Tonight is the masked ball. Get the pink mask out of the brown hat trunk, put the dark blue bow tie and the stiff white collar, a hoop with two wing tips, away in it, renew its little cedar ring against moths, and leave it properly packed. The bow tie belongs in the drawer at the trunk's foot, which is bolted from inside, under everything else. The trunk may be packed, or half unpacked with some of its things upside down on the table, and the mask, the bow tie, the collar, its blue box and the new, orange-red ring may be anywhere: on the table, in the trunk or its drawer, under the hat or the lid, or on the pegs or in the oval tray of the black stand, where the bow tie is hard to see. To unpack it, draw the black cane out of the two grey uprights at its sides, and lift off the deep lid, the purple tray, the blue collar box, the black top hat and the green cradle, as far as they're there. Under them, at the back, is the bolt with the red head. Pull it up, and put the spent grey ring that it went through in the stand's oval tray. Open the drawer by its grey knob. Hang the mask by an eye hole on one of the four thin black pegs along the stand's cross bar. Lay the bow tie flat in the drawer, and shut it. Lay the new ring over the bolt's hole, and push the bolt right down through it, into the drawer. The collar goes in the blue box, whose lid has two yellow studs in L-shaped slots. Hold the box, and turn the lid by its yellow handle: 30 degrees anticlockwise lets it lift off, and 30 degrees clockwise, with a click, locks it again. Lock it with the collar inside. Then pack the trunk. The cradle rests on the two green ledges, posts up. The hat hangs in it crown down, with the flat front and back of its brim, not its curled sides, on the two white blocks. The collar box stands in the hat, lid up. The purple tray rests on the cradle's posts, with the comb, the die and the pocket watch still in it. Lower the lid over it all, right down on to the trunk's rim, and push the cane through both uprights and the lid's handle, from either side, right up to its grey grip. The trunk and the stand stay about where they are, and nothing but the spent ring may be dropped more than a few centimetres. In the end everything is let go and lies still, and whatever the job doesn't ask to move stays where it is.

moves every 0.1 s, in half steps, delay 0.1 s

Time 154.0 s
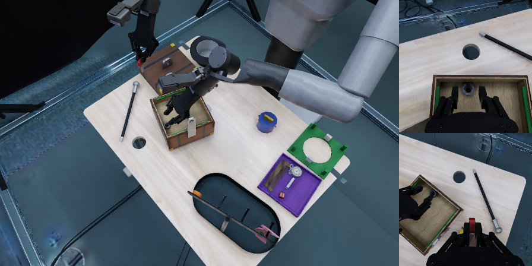C563 R458659390475584453411500546009e476595501 L475692360435571472461501592033e591642346

L499502504
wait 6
L496516499
L493528496
L494534494
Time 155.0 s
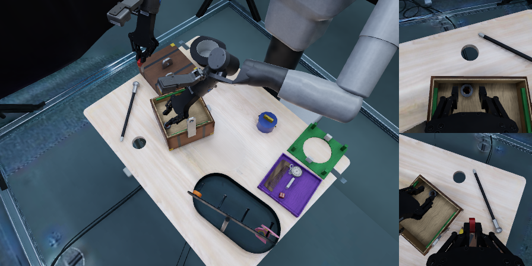C563 R458659390475584453411500546009e476595501 L474696359435571472461500592033e591642346

L497520497
L499516499
L497518500
L499520499
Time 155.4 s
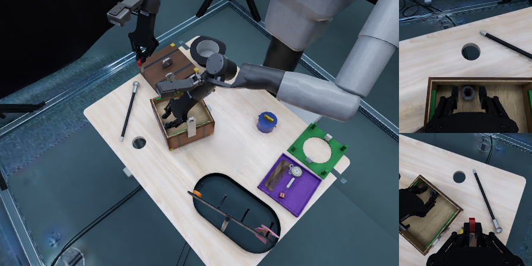C563 R458659390475584453411500546009e476595501 L473699359435571472461500592033e590643347

L500514500
L499512501
L497514500
L497516500
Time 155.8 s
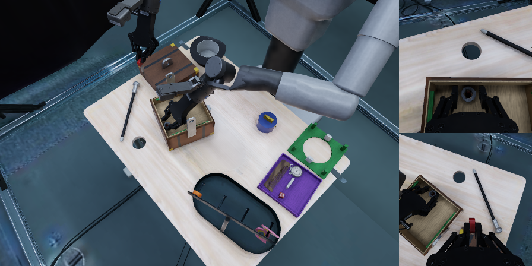C563 R458659390475584453411500546009e476595501 L472701359435571472461500592033e590643348

L500514500
L500508500500500500467
L500504500500500500467
L501502501499500499478
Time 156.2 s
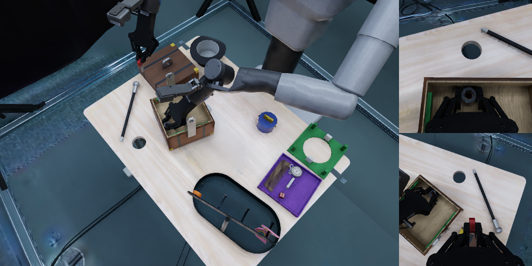C563 R458659390475584453411500546009e476595501 L472703358435571472461500592023e589643348

L501502501499500499478
L501502501500502500478
hold
hold
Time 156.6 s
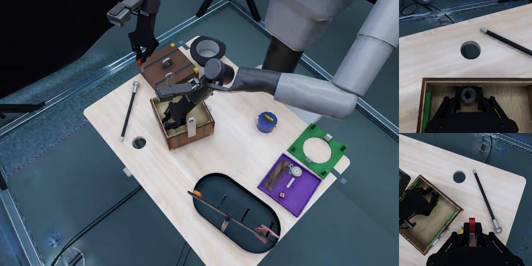C563 R458659390475584453411500546009e476595501 L472703359435571472461500592023e589643348

hold
hold
L507482501
L511464503
L523440508
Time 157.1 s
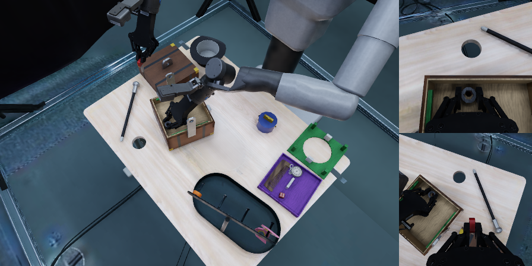C563 R458659390475584453411500546009e476595501 L473700359435571472461501592023e591643347

L535428510500498506490
L551446514500500508490
L565474516502500510490
L572488515502498510490e579524494
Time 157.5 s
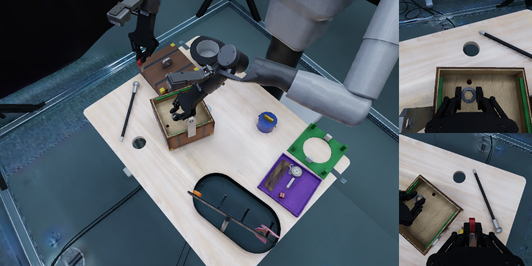C563 R458659390475584453411500546009e476595501 L483689361432567471460499592023e600643343

L575492509502500510490e582520496
L575494501502500510490
L568494491499498507490
L561496478497498506490
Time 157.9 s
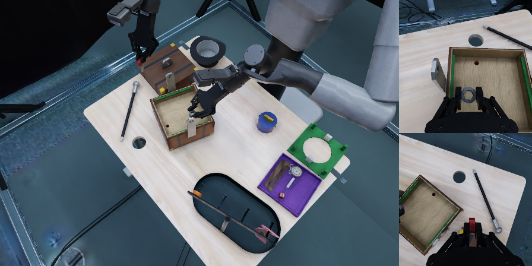C563 R458659390475584453411500546009e476595501 L498687360427562470460497592023e617644340

L558498461494498506490
L555502453494498503490
L542504446
L529502436497498500490e549480490
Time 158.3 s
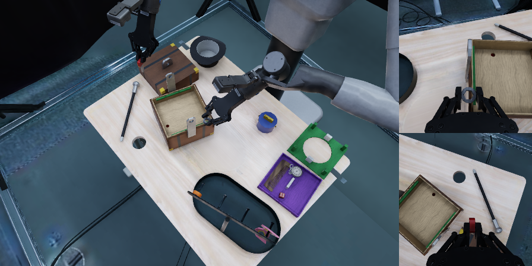C563 R458659390475584453411500546009e476595501 L507688352426560469460498591023e627640337

L523498428496496501490e542482494
L516502429501496499490
L509502422504498499490
L505496418504498499490
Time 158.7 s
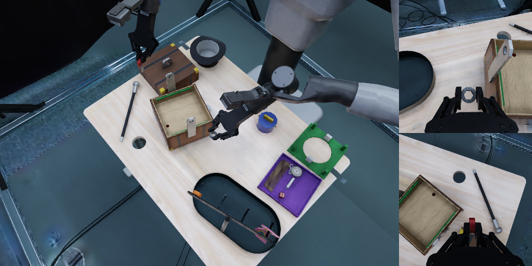C563 R458659390475584453411500546009e476595501 L510688339427560469459497591023e634636335

L501504417507498496490
L495510419510500496490
L494512421510500496490
L498524425504500493490
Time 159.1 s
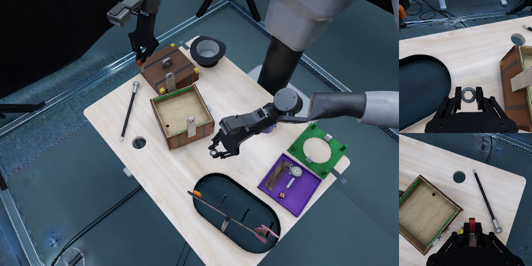C563 R458659390475584453411500546009e476595501 L510691325429565474459492591023e635632332

L499536429500502492490e489506500
L501542436498502490490e484510502
L502548443497502492490
L501548448493502493490
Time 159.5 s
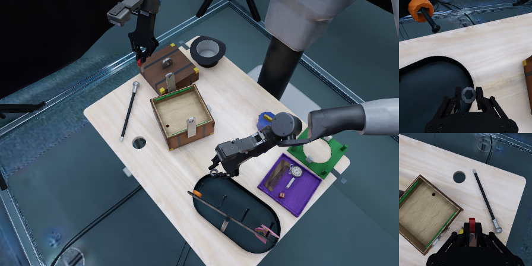C563 R458659390475584453411500546009e476595501 L510699312432569475461495592023e633632332

L504548456493502493490
L501530473496502496490
L496528484
L490528490
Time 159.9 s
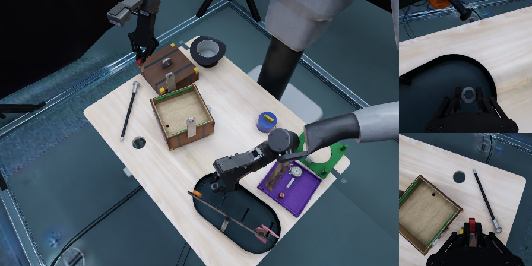C563 R458659390475584453411500546009e476595501 L511707305434570473462500593023e630633332

L491530494500500497490
L493524496
L493518499
L496512499
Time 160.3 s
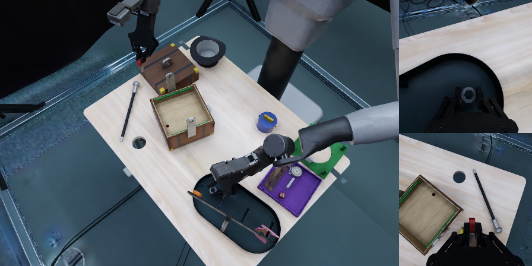C563 R458659390475584453411500546009e476595501 L510712304435571473462501593023e627634332

L496512499
L493514499
L493516501
L493514501
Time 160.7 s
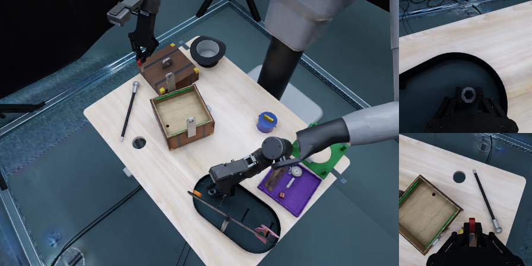C563 R458659390475584453411500546009e476595501 L509715304435571473462501593023e626635333

L496508501500500500514
L499504501500500500510
L499500501500500500508
hold
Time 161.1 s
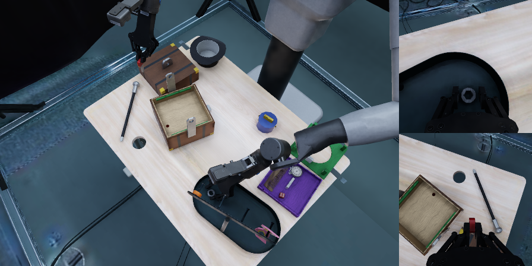C563 R458659390475584453411500546009e476595501 L509715304435571473462501593032e625636333

hold
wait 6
L506474503
L513448504
L510438501487504502500
